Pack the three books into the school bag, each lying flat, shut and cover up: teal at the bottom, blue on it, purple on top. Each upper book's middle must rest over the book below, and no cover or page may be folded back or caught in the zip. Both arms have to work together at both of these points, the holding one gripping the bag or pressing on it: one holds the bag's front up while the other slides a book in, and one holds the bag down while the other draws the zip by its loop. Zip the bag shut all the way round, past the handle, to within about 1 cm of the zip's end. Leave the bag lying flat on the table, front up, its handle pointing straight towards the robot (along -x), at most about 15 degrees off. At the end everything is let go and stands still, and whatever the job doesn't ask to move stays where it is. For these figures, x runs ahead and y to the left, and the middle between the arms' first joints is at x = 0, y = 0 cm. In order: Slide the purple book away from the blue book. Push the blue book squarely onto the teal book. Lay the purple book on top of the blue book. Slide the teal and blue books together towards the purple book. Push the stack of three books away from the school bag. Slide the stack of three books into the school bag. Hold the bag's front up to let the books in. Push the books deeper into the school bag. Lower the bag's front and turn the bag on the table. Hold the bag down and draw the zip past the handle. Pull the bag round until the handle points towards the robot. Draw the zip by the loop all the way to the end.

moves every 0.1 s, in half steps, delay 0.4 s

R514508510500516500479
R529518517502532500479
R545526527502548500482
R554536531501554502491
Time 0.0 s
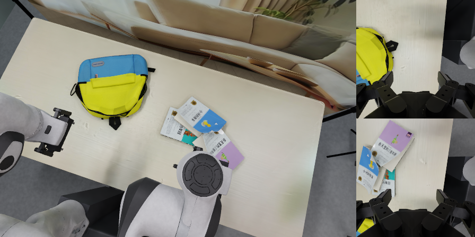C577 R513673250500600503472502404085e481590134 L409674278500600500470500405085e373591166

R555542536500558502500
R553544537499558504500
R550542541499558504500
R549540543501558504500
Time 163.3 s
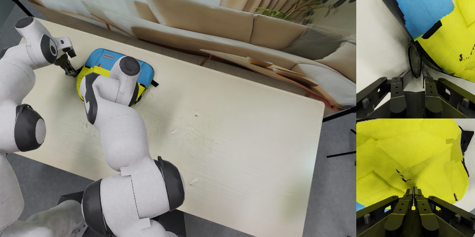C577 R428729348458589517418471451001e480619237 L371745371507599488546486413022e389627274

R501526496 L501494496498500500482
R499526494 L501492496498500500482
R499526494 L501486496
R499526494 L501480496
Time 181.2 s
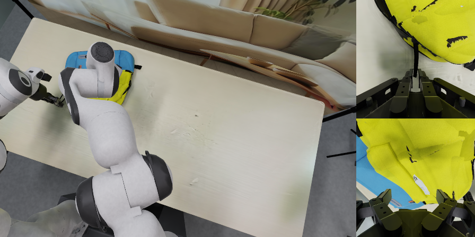C577 R409720357459589521455500411085e473626239 L362739327523596487591473469010e386601253

R503498495 L502486552510508500491
R503498497 L502486550510508500491
R501498496 L504486550510508500491
R501498496 L504486550510508500491
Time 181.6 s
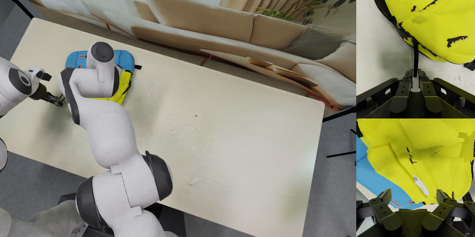C577 R409720357459589521455500411085e473626239 L362739327523596486591474469010e386601253

R501496496 L502486550510508500491
R501496496 L504486550510508500491
R501496496 L504486550510508500491
R501496496 L504486550510508500491
R500500500 L500500500500500500491
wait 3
R499518504
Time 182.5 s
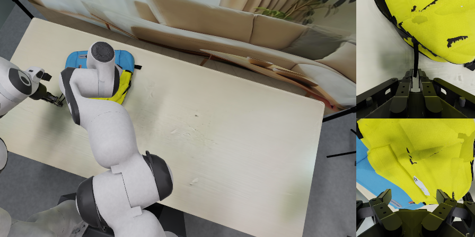C577 R410720357459589520454500411085e473627239 L362739327523596486591474468010e386601254

R497534505
R496546507
R496556509
R495552513
R494544517
R493536519506500499500
R493532521508500500500
R493532521508500500500
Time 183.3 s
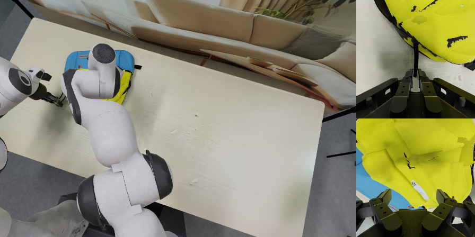C577 R410724356460590518454498411085e473628240 L362739327523596486591473469010e386601254

R492532523510500500500
R491532522510500500500
R491534520510498500500
R491528520510498500500
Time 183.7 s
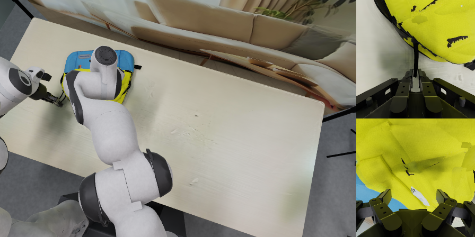C577 R410728355460590517454497411085e473630241 L362739327523596486591474468010e387601254

R491532520510498500500
R491534520508498500500
R491532520508498500500
R491528520508498500500
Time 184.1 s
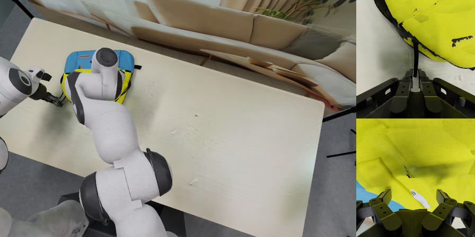C577 R410730356460590517454497411085e473631242 L362739327523596486591474468010e387601254

R491528519508498500500
R491528519508498500500
R492528517508498500500
R492528517508498500500
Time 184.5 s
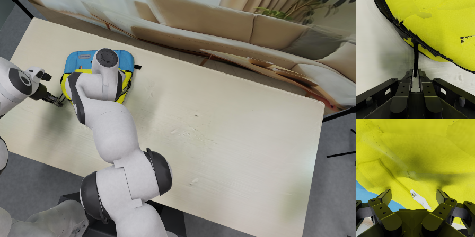C577 R410731356460590518454497411085e473632242 L362739327523596486591474468010e387601254

R492528517508498500500
R492526517508498500500
R492526517508498500500
R492526515508498500500
R493522513506498499500
R493520511
R494520509
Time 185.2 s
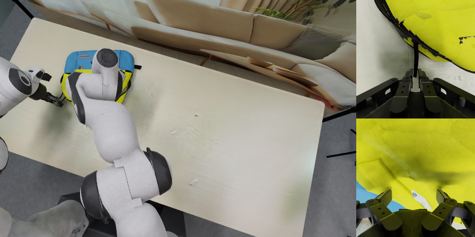C577 R410732356460590518454497411085e472633242 L362739327523596486591473469010e387601254

R494518509
R494518507
R494518507
R494518507
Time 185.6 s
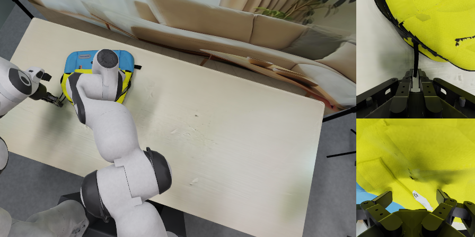C577 R410733357460590519454498411085e472634243 L362739327523596486591473469010e387601254

R494518507
R494518507
R494516507
R497514505
R498510501
R500506500
hold
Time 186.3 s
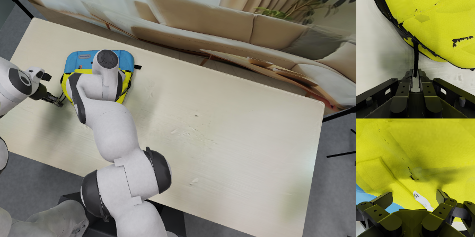C577 R409734358460589520455499411085e472634243 L362739327523596486591473469010e387601254

hold
hold
hold
hold
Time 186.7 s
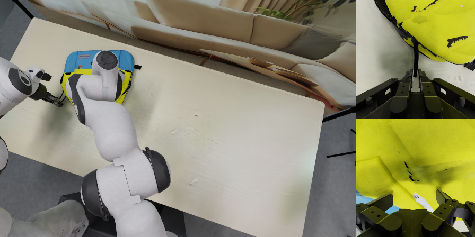C577 R409735358460589520455500411085e471635243 L362739327523596486591473469009e387601254

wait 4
R502476500500502500460
R502450500500502500460
R498436501500502502460
R496424499497502503460
R485430494494500507460
R473442492490500508460
R462456487485500511460
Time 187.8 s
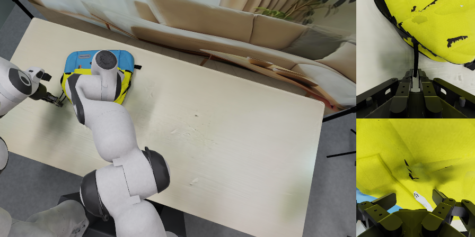C577 R408733358460589521455501411068e471635243 L362739327523596486591473468009e387601254

R454464485485500513465
R453470489484500515474
R452476493484500515483
R462488495487500513493
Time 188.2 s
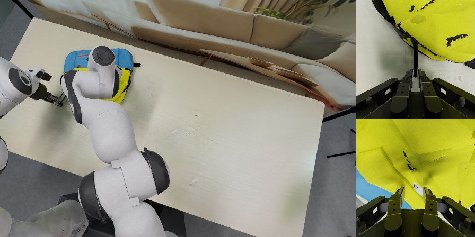C577 R406728359459589521456501410031e471634242 L362739327523596487591474469009e387601254

R472496497489502512500
R480502499491502510500
R486504499494502509500
R486500499494502509499
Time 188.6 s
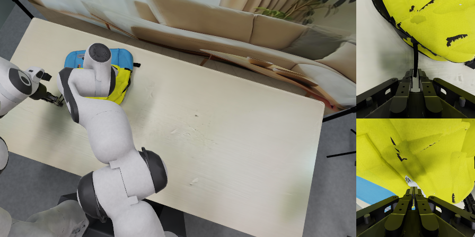C577 R401727358456588516458495409001e469636243 L362739327523596487591474469009e387601254

R488494499496502509499
R488492499496502507499
R488496497496502507499
R488502497496502507499
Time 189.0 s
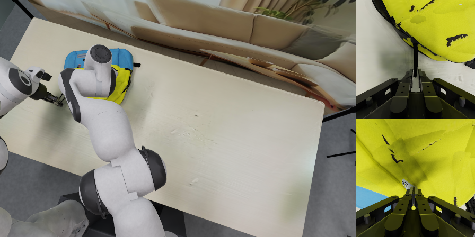C577 R400731358455588514458493410001e469639244 L362739327523596487591474469009e387601254

R488502497496502507499
R488508497496500507499
R488514497496500507499
R488516497496500507499
R491514496497500505499
R491514494497500505499
R491514494495500505499
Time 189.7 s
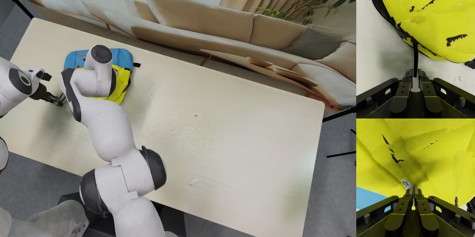C577 R399732358454588514457493410001e469640244 L362739327523596487591474469009e387601254

R491514494495500505499
R491514494495500505499
R491514494495500505499
R492514492495500505499
R492514492495500505499
R492514492495500505499
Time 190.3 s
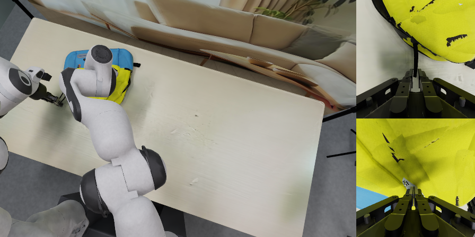C577 R399732358454588515457493410001e469641244 L362739327523596487591474469009e387601254

R492514492495500505499
R492514492495500505499
R492514492495500505499
R492514492495500505499
R493520494495500505499
R495524495495500505499
R495530495495500505499
R497534495495500505499
R497534495495500505499 L508502492502488499491
R498534493495500505499 L518504484505474497491
R499534494495500503499 L526506477507464496491
R500534492495500503499 L534508471510456494491
R500534492495500503499 L540510462507458496491
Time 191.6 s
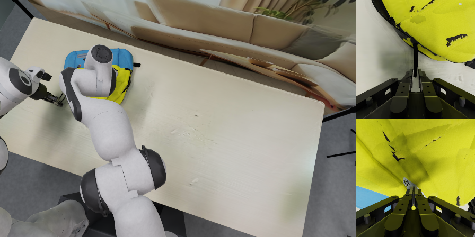C577 R399732359454587515457493410001e468641244 L362739327523596486591474468009e387601253

R500534492495500503499 L545512457503462495491
R500534492495500503499 L548512452501464496491
R500534492495500503499 L545510451500466498491
R500534492495500503499 L540508452500468498491
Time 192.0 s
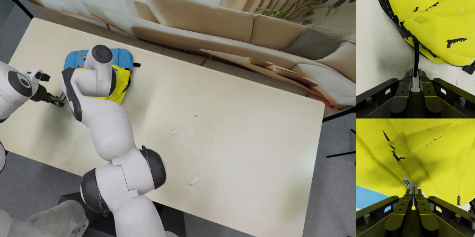C577 R399732359453587515457492410001e468642244 L363739327526596492594473478009e387600252

R500534492495500503499 L536506451500468498491
R500534492495500503499 L534504453500468498491
R500534492495500503499 L533504455500468498491
R500534492495500503499 L533504455500468500491
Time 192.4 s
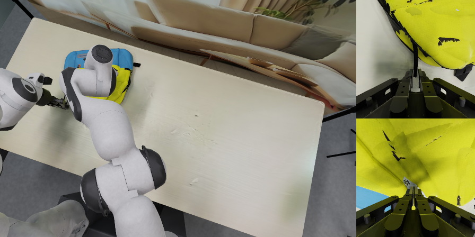C577 R399732359453587515457492410001e468642244 L369740324528596497595472491009e388598249

R500534492495500503499 L535504455500468500491
R500534492495500503499 L537504457500466500491
R500534492495500503499 L545504451499466498491
R500534492495500503499 L551506449499468496491
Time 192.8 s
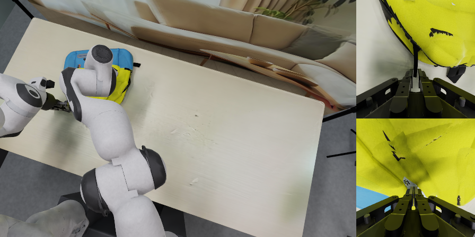C577 R399732359453587515457492410001e468642244 L374740320529596500596471501009e388596246

R500534492495500503499 L556506446497468495491
R500534492495498503499 L549508448497476495491
R500534492495498503499 L549510450495478495491
R500534492495500503499 L548510452495478495491
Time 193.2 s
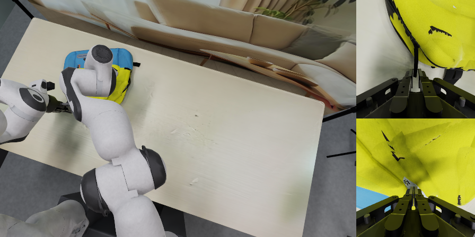C577 R399732359453587515457492410001e468642244 L377739319528596505595472513009e389594243

R500534492495500503499 L548510452495478495491
R500534490495500503499 L544510453495482497491
R500534490495500503499 L544512455495484497491
R500534490495500503499 L544512455495484497491
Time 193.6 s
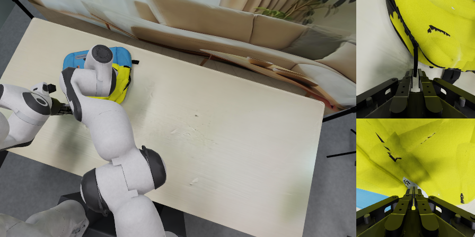C577 R399732359453587515457493410001e468642244 L380739318528596509593471522009e390593241

R500534490495500503499 L546512453495482495491
R500534490495500503499 L548512454495482495491
R500534490495500503499 L544512455495486497491
R500534490495500503499 L539512456495488497491
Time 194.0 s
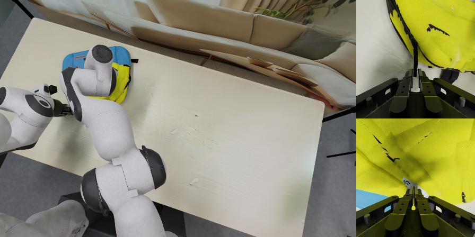C577 R399732359453587515457493410001e468642244 L383739317528596511592470527009e390592240

R500534490495500503499 L534514459495490497491
R500534490495500503499 L533512458495492497491
R500534490495500503499 L530512460493494496491
R500534490495500503499 L530512460493494496491
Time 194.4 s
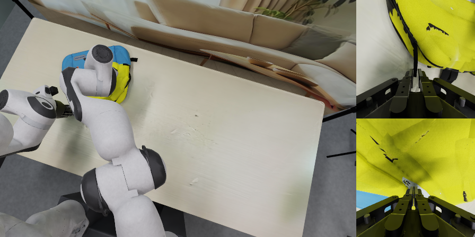C577 R399732359453587515457493410001e468642244 L385739316527595513590470531009e391592239

R500534490495500503499 L530512460493494496491
R500534490495500503499 L530512460493494496491
R500534490495500503499 L530512460493494496491
R500534490495500503499 L530512460495494497491
R500534490495500503499 L528512459495494497491
R500534490495500503499 L528512459495494497491
R500534490495500503499 L528512459495494497491
R500534490495500503499 L528512459495494497491
R500534490495500503499 L528512459495494497491
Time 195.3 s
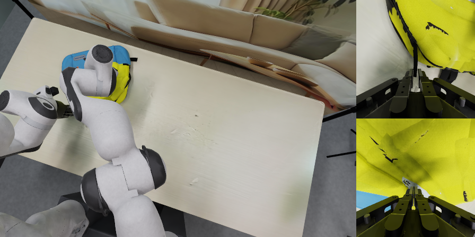C577 R399732359453587515457493410001e468642244 L385739316527595513590470532009e391592238

R500500500500500500499 L500500500500500500491
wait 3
R500496500 L502496500493494496491
R500490500 L506492501487490495491
R500492500 L508488502481486493491
R500492500 L509486504478482491491
R500492500 L509486504476480490491
R500492500 L509486506475478492491
R500492500 L508486508475478492491
R500492498 L508488508475478494491
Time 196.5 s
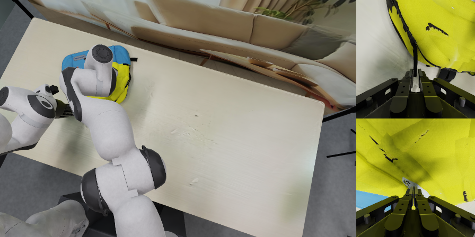C577 R399732360453587515457493410001e468642244 L386738316529595508588470536009e391592238

R500492498 L504492507482484496491
R500492498 L501498506488488499491
R500492498 L499500506494492501491
R500492498 L499502506496494501491
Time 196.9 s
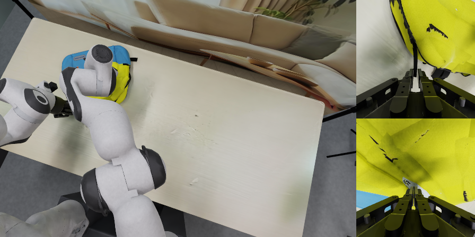C577 R399732360453587515457493410001e468642244 L388735316534594500584470546009e390592239

R500492498 L499502506498494501491
R500492498 L497502505498494501491
R500492498 L497502505498494501491
R500492498 L497502505498494501491
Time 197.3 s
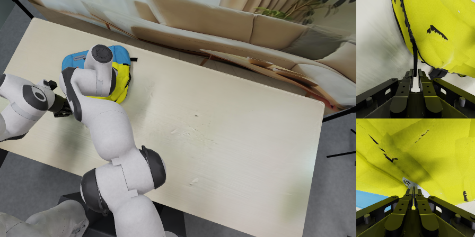C577 R399732360453587515457493410001e468642244 L388735316536593496581471551009e390592239

R500492498 L497502505498494501491
R500492498 L497502505
R500494498 L497502505
R500494498 L497502505
R501496496 L495502503
R501498496 L495502503
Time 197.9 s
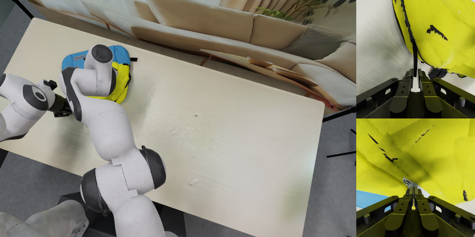C577 R399732360453587516457493410001e468642244 L388734316535593496581472552009e390592240

R501498496 L498502501
R501500496
R501500496
R499500496
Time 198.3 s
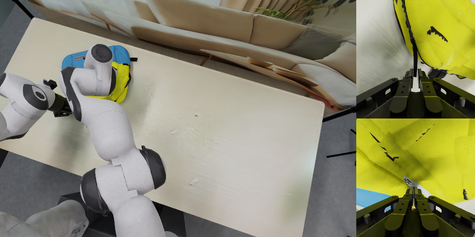C577 R399731360453587516457493410001e468642244 L388734317535594496580472553009e391592240

R499500496
R499500496
R501500496
R501498496
R501506496
R499512494
R499520494
R499526494
R499532494
R497534495
R497534495 L507502498500496500491
R497534495 L514500495500492500491
R497534495 L522500493500488500491
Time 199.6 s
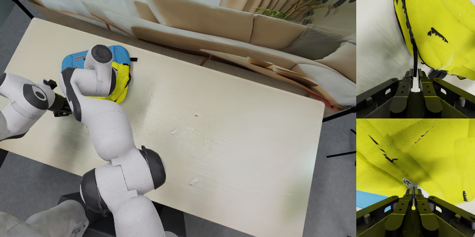C577 R399732359454587515457493410001e468642244 L388735317535594496580472553009e391592240

R497534495 L529500490500486500491
R497534495 L536500488500484498491
R497534495 L541500485500482498491
R497534495 L545498484502482499491
R497534495 L548498481502482499491
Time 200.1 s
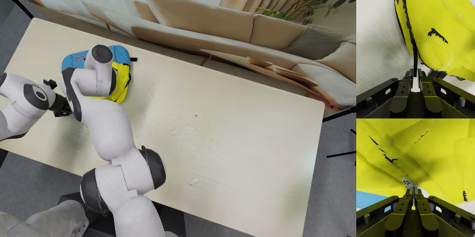C577 R399732359453587515457493410001e468642244 L388735317535594496579473555009e391592240

R497534495 L554496480501482496491
R497534495 L560496479501480496491
R497532495 L565496478501480496491
R497534495 L569496477501480496491
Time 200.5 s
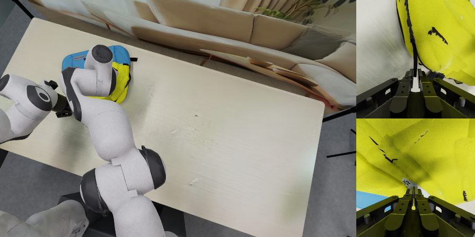C577 R399732359453587515457493410001e468642244 L390735317534594499575474561009e392592240

R496534493 L569498477499482494491
R496534493 L567498477499484494491
R494534492 L561498476499486496491
R494534490 L559498477499486496491
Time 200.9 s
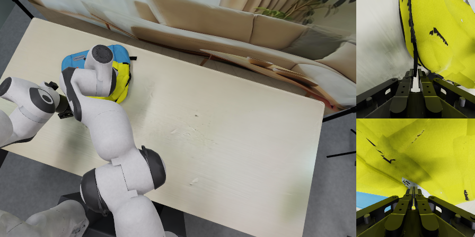C577 R399732360454587516456493410001e468642244 L392735318533594503569474567009e393592238

R494534490 L559500477499486496491
R494534490 L559500477499486496491
R492534490 L553500476499490496491
R492534490 L549500477499494496491
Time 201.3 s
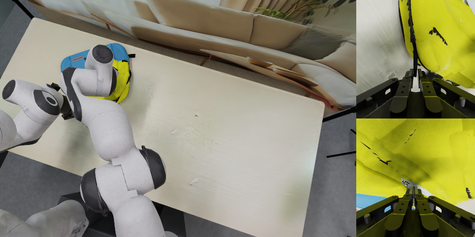C577 R399732360454587516456493410001e468642244 L396735318533594505564473572009e393591237

R492534490 L545498476499496496491
R492534490 L542498477499498494491
R492534490 L542498477499498494491
R492534490 L540498477499498494491
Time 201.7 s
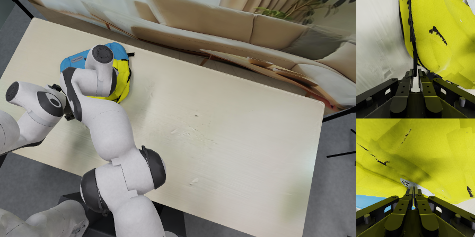C577 R400732360454587517456494410001e468642244 L398735318532594508560473575009e394591237

R492532490 L540498477
R492532490 L540498477
R492532490 L539498476
R492532490 L539498476
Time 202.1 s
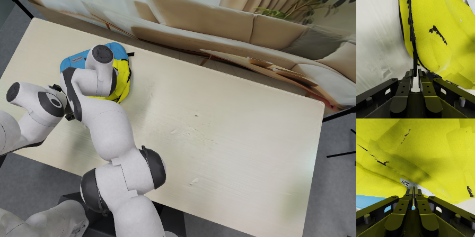C577 R400732360454587517456494410001e468642244 L399735318532594508559473576009e394591237

R492532490 L539498476
R492532490 L539498476
R492534490 L539498476
R492532490 L539498476
R492534490 L534498477
R492532490 L530498478
R492532490 L530498478
R492532490 L528498478
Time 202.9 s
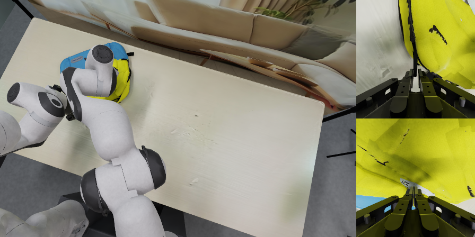C577 R400732360454587517456494410001e468642244 L399735318533594508559473576009e394591236

R492532490 L528498478
R492532490 L527496480
R492532490 L527496480
R492532490 L527496480
R492532490 L527496480
R492532490 L527496480
R492532490 L527496480
R492532490 L525496479
R492532490 L525496479
R492532490 L525496479
R492532490 L518498486
R492532490 L508498494499500498491
R494506490 L500500492498508500491
R496480493 L494500492498518501491
R498454493 L487500485497534505491
R501428494 L480500479494546507491
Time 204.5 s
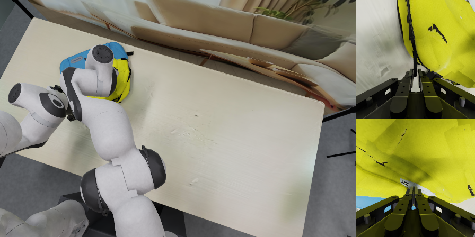C577 R400732360454587517456494410001e468642244 L400735317533594508558473576009e394591236

R520416484500504502499 L474500479496554507491
R541414473500508502499 L468500480498556508491
R566432454501516504499 L464500485500554508491
R586450440505520505499 L464500487500550508491
R594466432505522505499 L465500492500544508491
